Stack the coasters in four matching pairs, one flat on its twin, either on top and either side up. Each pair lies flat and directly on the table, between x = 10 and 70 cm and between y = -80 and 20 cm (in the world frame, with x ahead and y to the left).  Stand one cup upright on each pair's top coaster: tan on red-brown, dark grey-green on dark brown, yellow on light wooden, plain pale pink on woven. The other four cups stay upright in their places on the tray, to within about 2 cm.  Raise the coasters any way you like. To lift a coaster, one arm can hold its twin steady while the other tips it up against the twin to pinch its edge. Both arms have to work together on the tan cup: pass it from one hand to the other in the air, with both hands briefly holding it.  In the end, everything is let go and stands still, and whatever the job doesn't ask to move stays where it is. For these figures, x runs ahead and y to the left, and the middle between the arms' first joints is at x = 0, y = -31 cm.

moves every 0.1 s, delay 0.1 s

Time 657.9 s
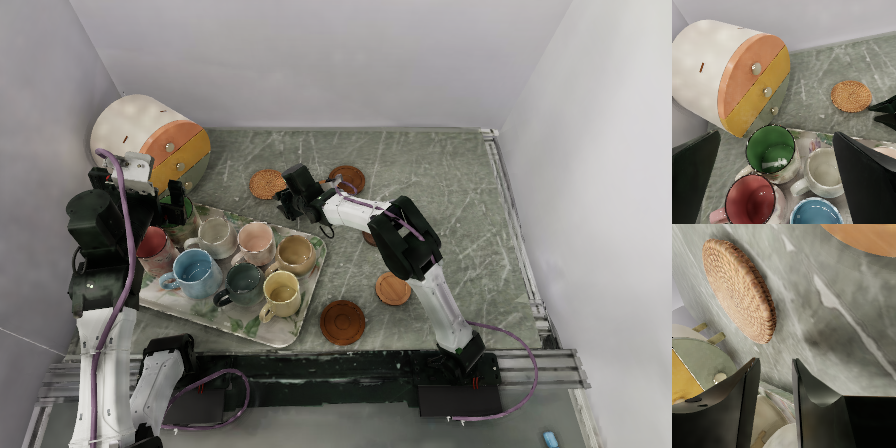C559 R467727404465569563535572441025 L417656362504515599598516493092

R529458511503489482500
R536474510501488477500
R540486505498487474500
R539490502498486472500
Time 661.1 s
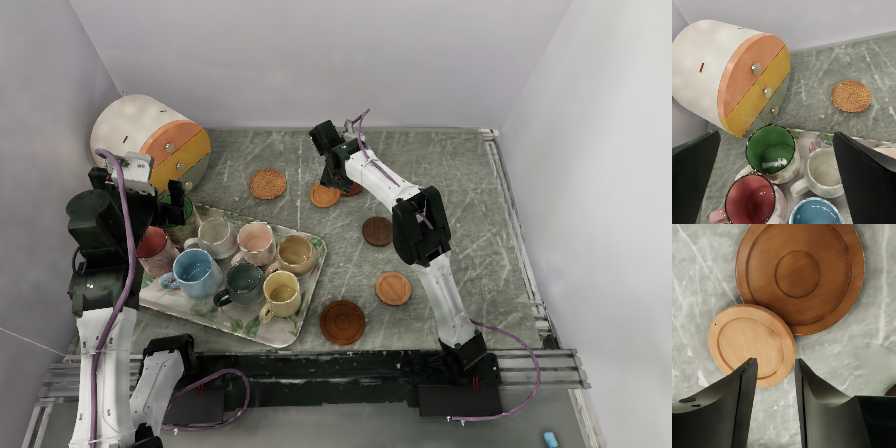C559 R508726413509584554595508471029 L417656362504515599598516493092

R499496500
R498496500
R498496500
R498496500
R498496500
R498497500
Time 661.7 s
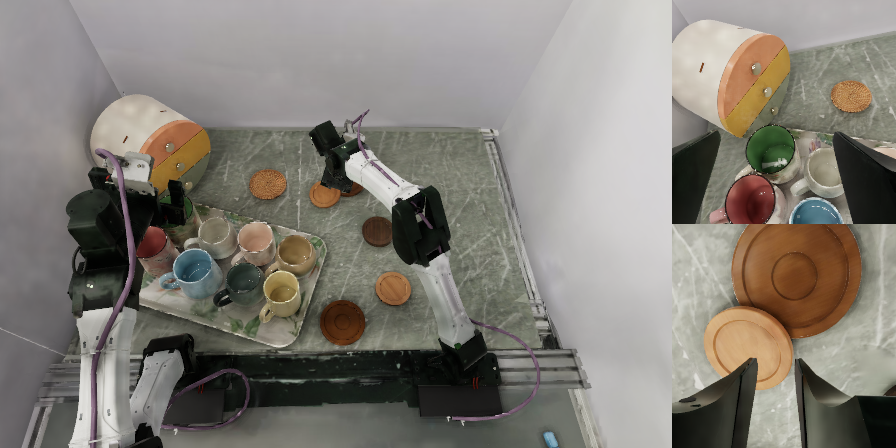C559 R508726413510584554595508471029 L417656362504515599598516493092

R499498499
hold
hold
hold
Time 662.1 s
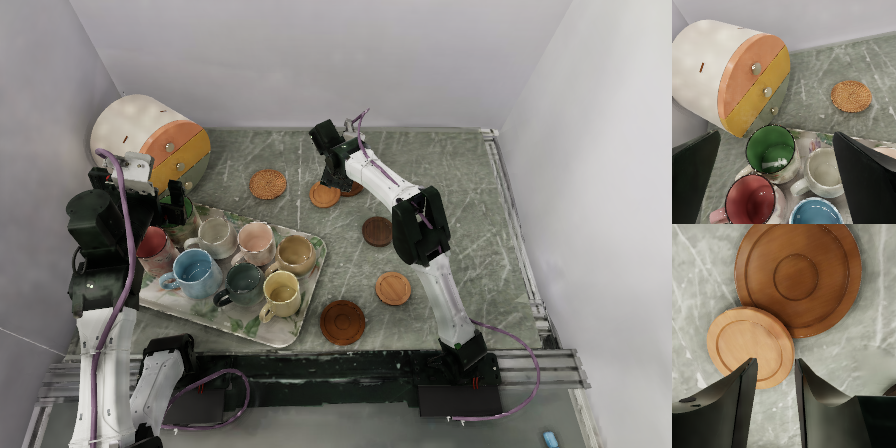C559 R508725413510584554595508471029 L417656362504515599598516493092

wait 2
R502506498
R505511496500500502500
R505512496
R503509497
R499497504504500504500
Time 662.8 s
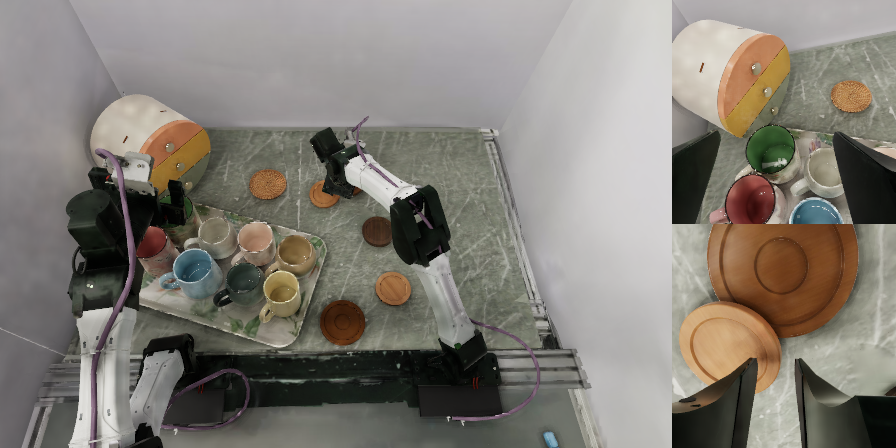C559 R510732411512586550595504470029 L417656362504515599598516493092

R497494506505500504500
R498496504504500504500
R499497503503500504500
R499499502503500503500
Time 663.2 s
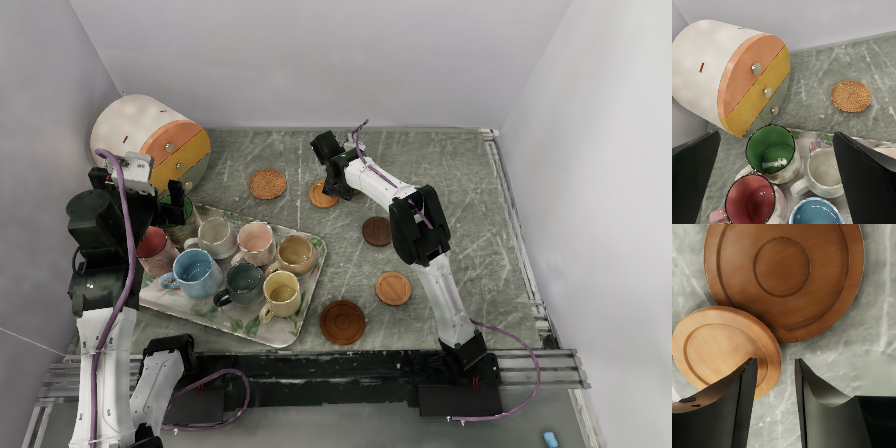C559 R509733412511584552595506470029 L417656362504515599598516493092

R500502501502500503500
hold
R501502500
R501501499
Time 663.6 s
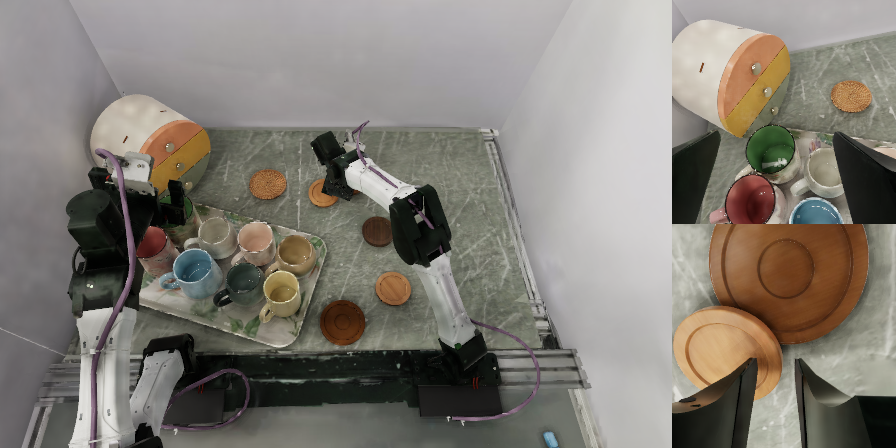C559 R509733413510584554595508471029 L417656362504515599598516493092

R502502498
R502502498
R502502498
R502501498
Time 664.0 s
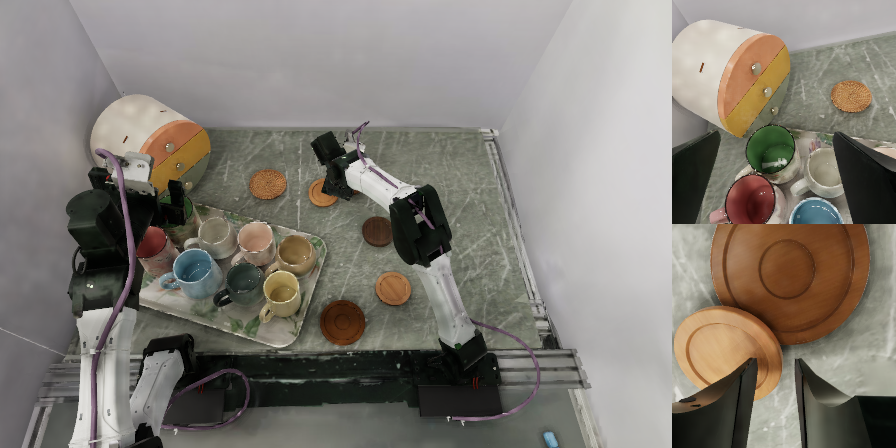C559 R509733413509583555595509471029 L417656362504515599598516493092

R502501498
R502501498
R502501498
R502501498
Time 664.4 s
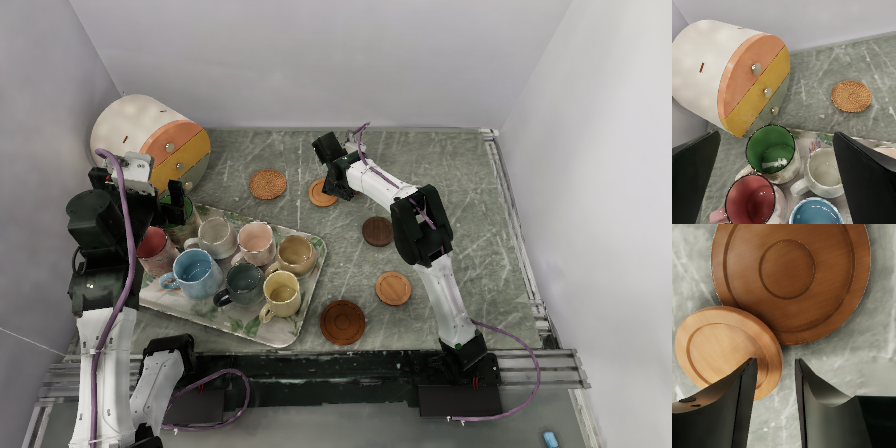C559 R509733413508583555595510471030 L417656362504515599598516493092

R502501498
R502501498
R502501498
R501501498499500499471
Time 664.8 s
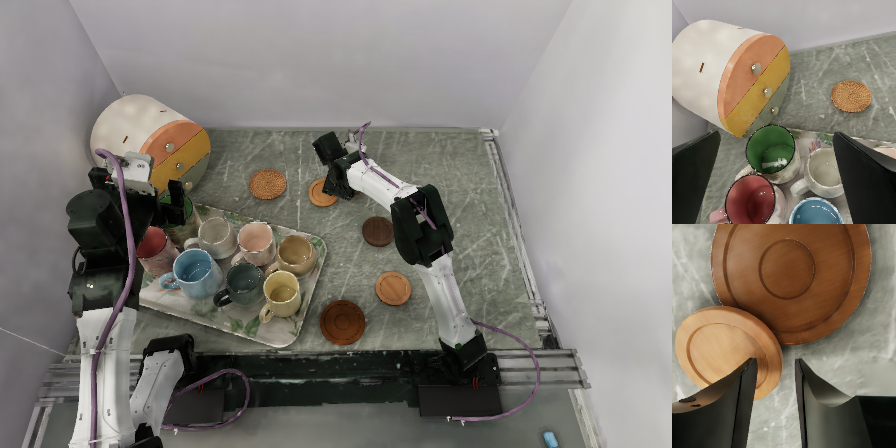C559 R509733413508583555595510471030 L417656362504515599598516493092

R501501498499500499471
R502502497499500498482
R501503498499500499491
R501503498499500499491
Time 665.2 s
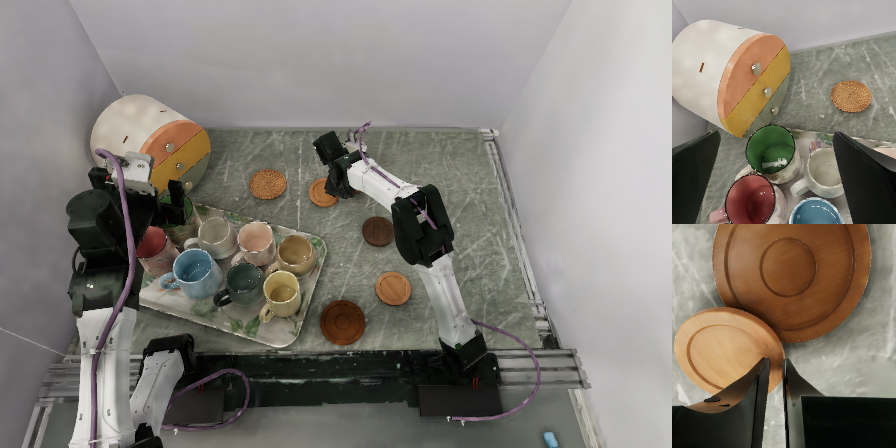C559 R509733413508583555595511471010 L417656362504515599598516493092

R501502498499500499491
R501493498501500499491
R501483499502500500491
R501478499503500501491
R500473500504500501491
R498473503505500502491
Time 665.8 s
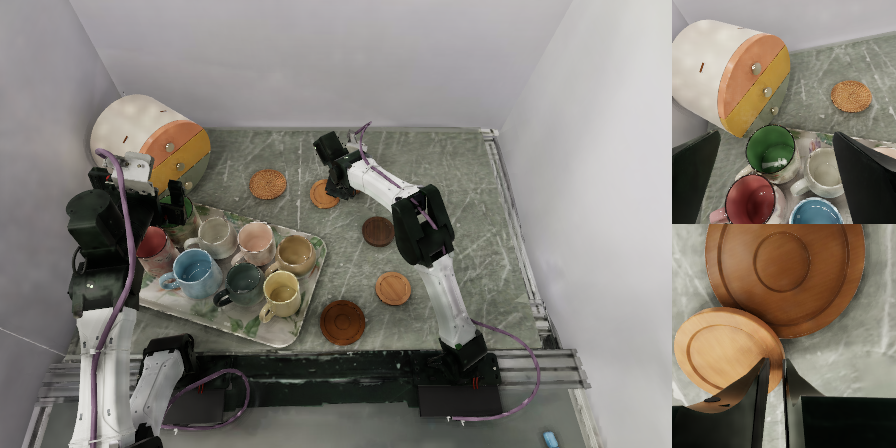C559 R510733410509585552595508470010 L417656362504515599598516493092

R496473507507500503491
R494473509508500504491
R493473511508500504491
R493473512508500504491
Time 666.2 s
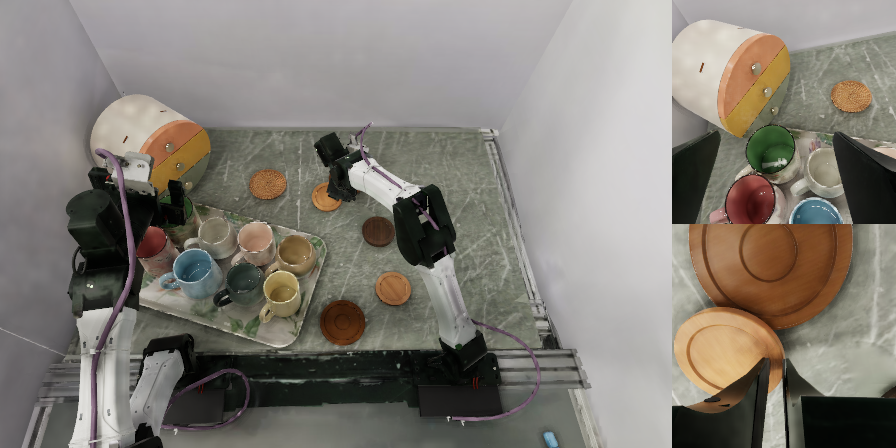C559 R511733409510586551595507470010 L417656362504515599598516493092

R492473513509500504491
R492474512508500504491
R493477512508500504491
R494484510506500503491
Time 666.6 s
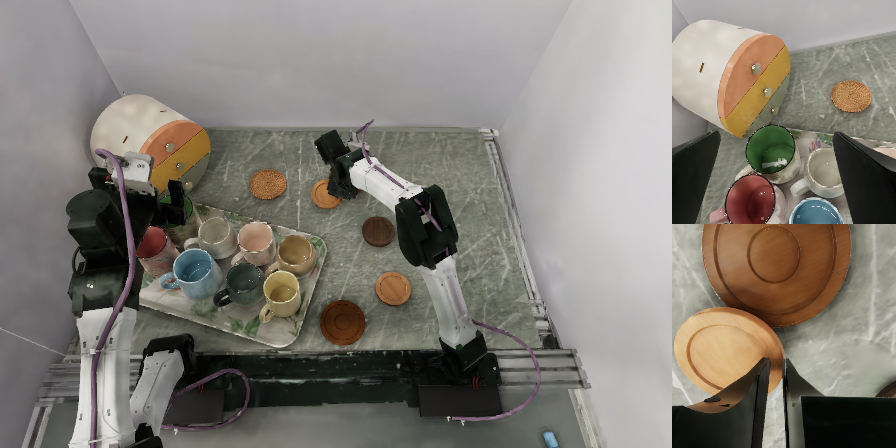C559 R510728410508584554595510470010 L417656362504515599598516493092

R495492508504500501491
R497499505
R498502502
R500506500
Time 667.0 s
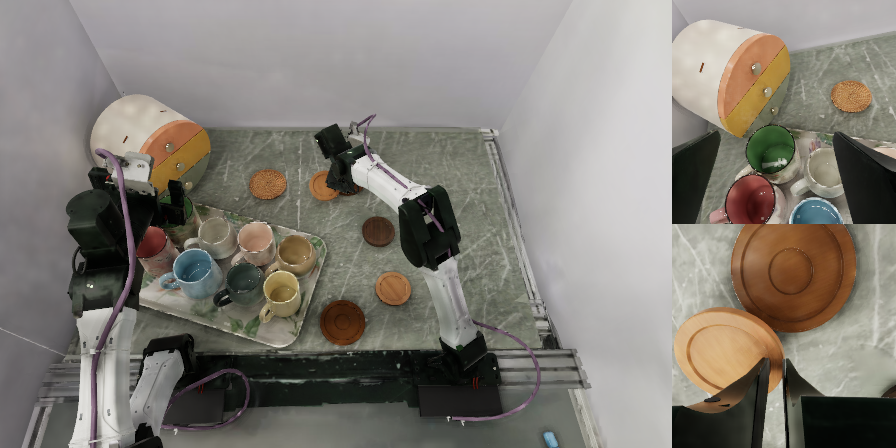C559 R509725413507581558595513471010 L417656362504515599598516493092

R501508498
R501508498
R501508498
R501508498
R501508498
R501507498
R501507498
R506499489498500500491
R512489480
R518487467497500501491
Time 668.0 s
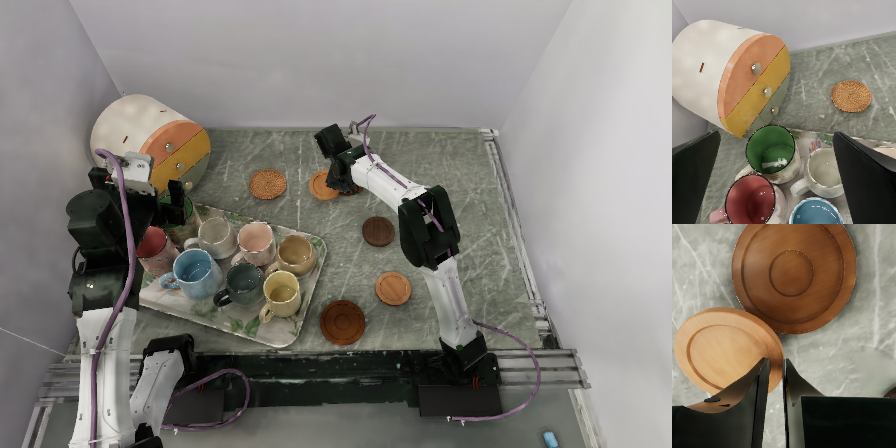C559 R510727411508582556595511470010 L417656362504515599598516493092

R521479460499499503491
R519470461501499506491
R517471463503500507491
R515478463502500508491
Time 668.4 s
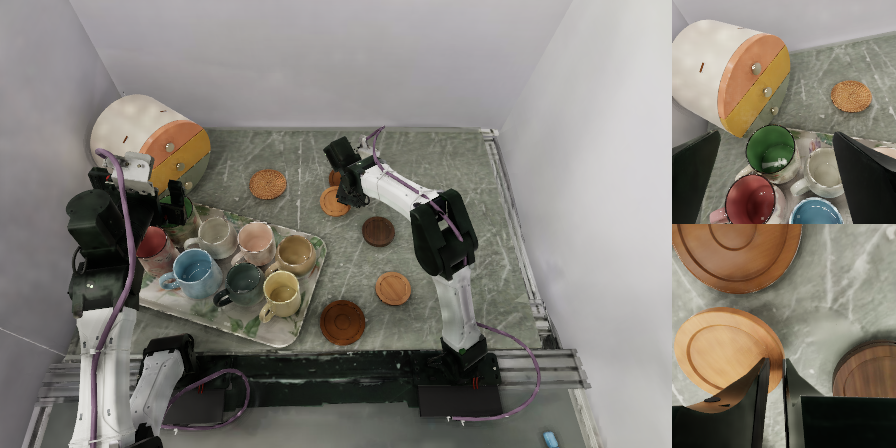C559 R518724398509584553595508470010 L417656362504515599598516493092

R517487461500500507491
R517491460499500508491
R517491460500500508491
R517490461500500508491
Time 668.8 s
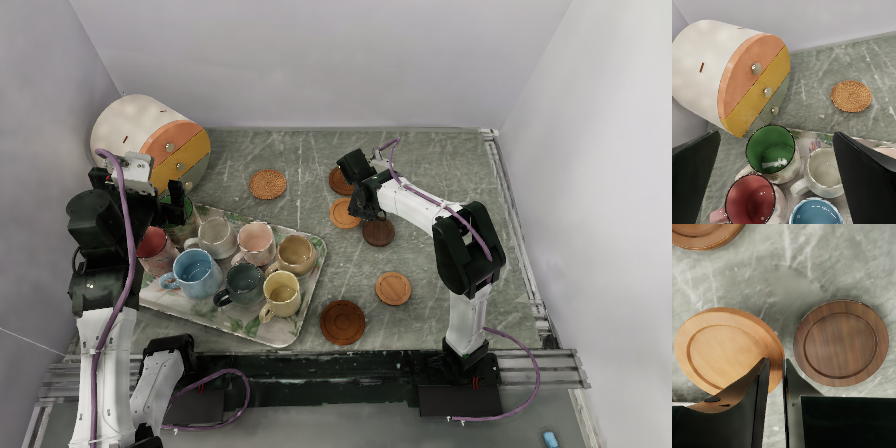C559 R525723386508585552595509470010 L417656362504515599598516493092

R517490460500501508491
R516492460500501509491
R517495460499501508491
R518497458498501508491
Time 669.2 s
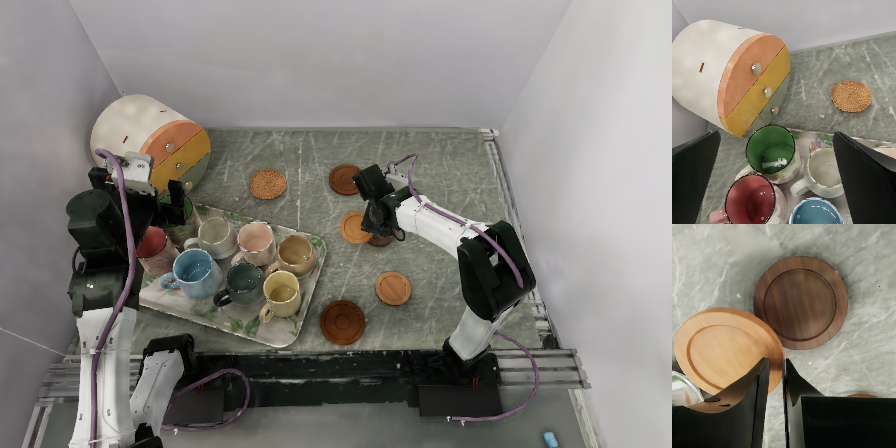C559 R532722373506586551595511471010 L417656362504515599598516493092

R517498458498501508491
R518499457498501508491
R518501456497502508491
R518502456497502507491
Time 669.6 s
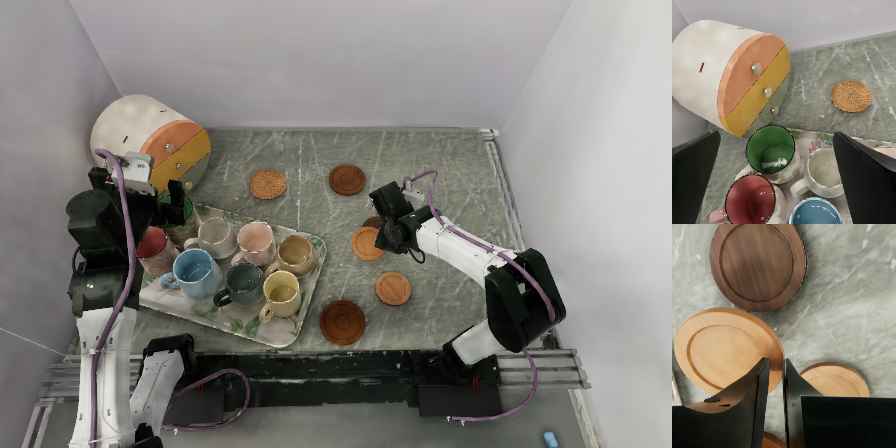C559 R539721362503586551595514471010 L417656362504515599598516493092

R519505454496502506491
R519508453494501506491
R518510456494501505491
R515510461494501505491
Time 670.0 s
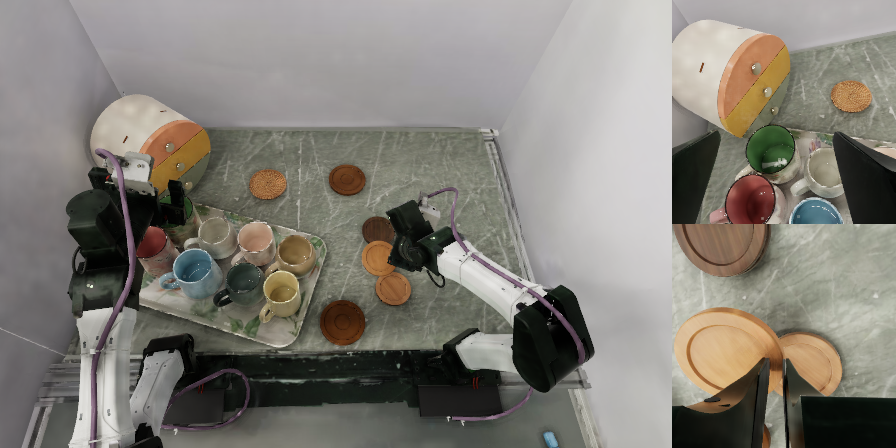C559 R545721351501586551594517470010 L417656362504515599598516493092

R512511465494501504491
R509510471494501504491
R507512475494501504491
R504514479494500503491
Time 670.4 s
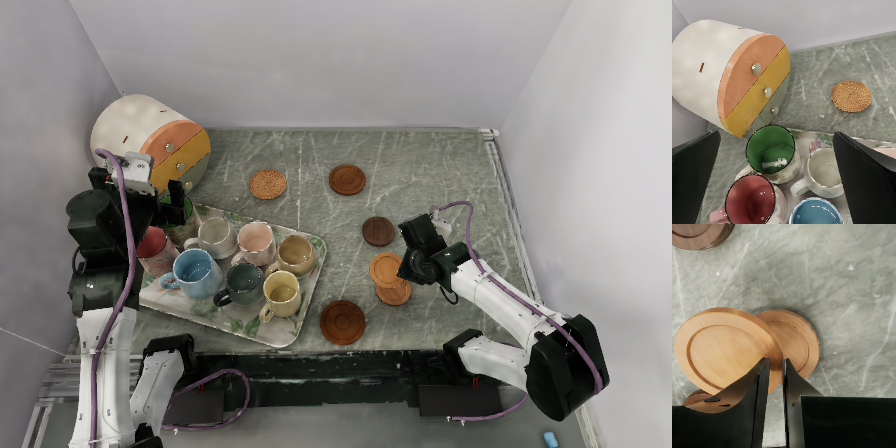C559 R549722345500586551593518469010 L417656362504515599598516493092

R503516481494500503491
R502515482495500503491
R502513484496500504491
R502512485497501504491
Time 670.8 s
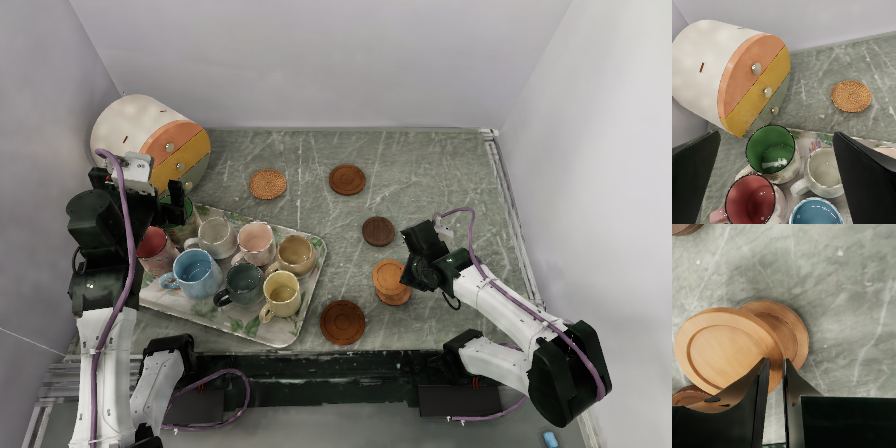C559 R550724342500588548594517469010 L417656362504515599598516493092

R501511487497501504491
R499510489497500504491
R498507492497500504491
R497505493498500504491
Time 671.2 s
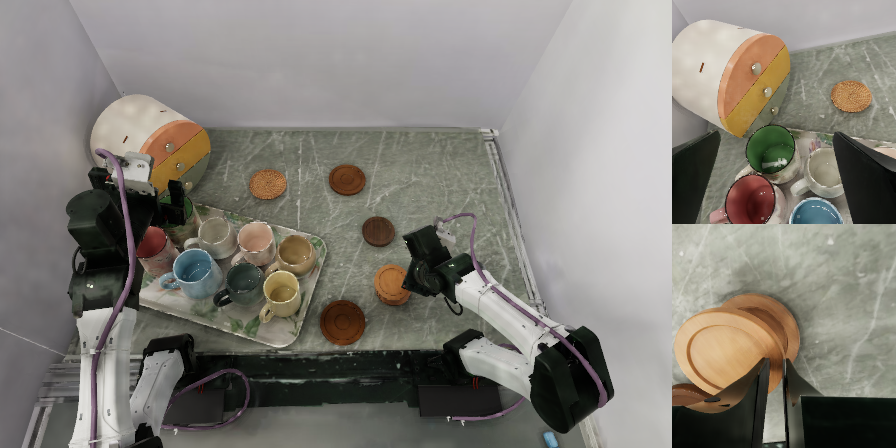C559 R551726340500588547593517468010 L417656362504515599598516493092

R497504494498500504491
R497504494498500504491
R497504494498500504491
R497504495499500503491
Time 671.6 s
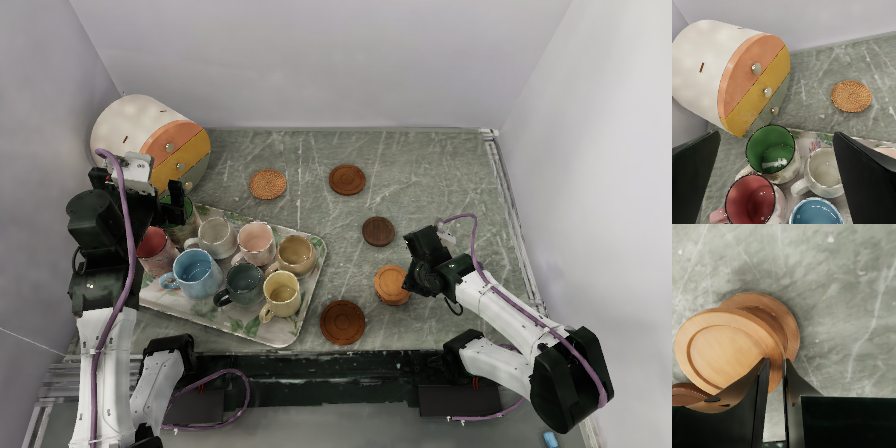C559 R551727339499588547593518468010 L417656362504515599598516493092

R498503496
R498502498
hold
hold
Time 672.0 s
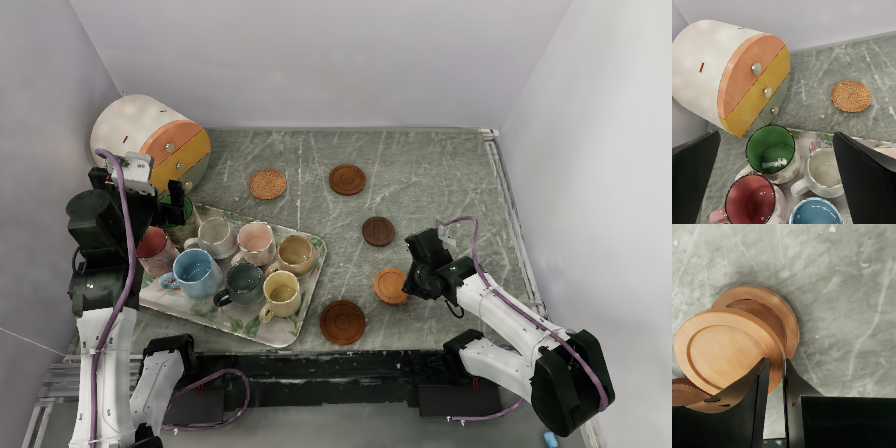C559 R551728338498589546593519468010 L417656362504515599598516493092

hold
hold
hold
hold
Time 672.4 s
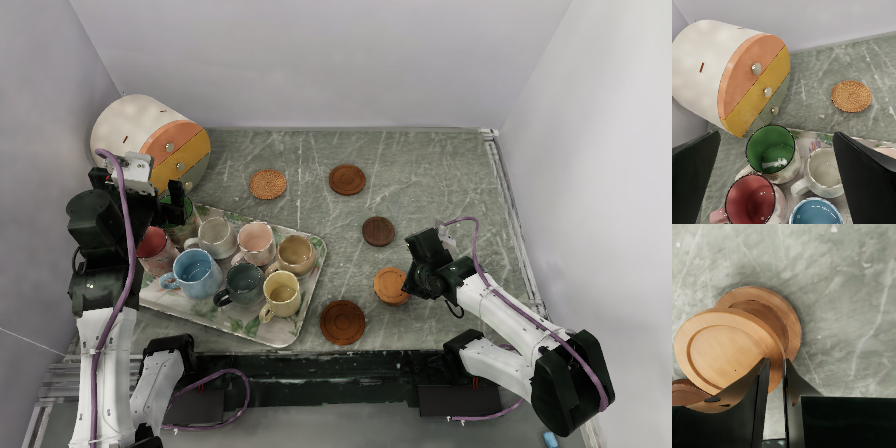C559 R551727338497589546593520468010 L417656362504515599598516493092

R504499502493500495491
R507497504485500491491
R508499505486500491491
R507500506491499494491
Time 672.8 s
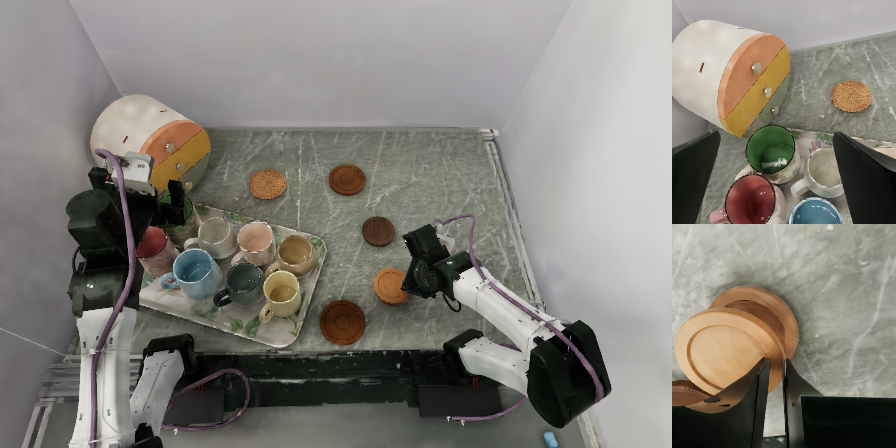C559 R551728340503593538593512465010 L417656362504515599598516493092

R507504499496498497491
R505505498498497498491
R503507498499497498491
R502510498499497498491
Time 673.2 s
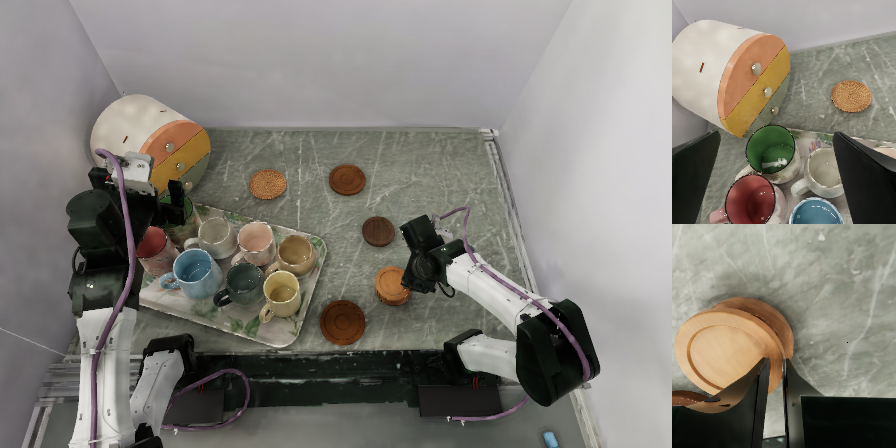C559 R552729340504593536593510464010 L417656362504515599598516493092

R502510498498497498491
R502509499499498498491
R502509499
R502507499
